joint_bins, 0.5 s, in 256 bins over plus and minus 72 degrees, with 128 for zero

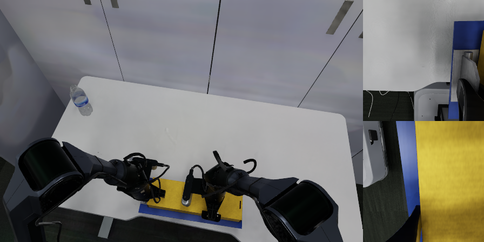R joints 43 123 -63 -3 34 -45, 249 -69 107, -2 -1 -100, 100 1 -2, 91. L joints -38 114 -42 16 20 -55, 227 148 104, 6 1 -100, 5 -100 -1, 3. Camera 17 -16 958, 51 10 -85, 19 -98 0

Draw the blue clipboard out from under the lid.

129 129 127 127 130 131 200 128 127 129 130 127 126 0
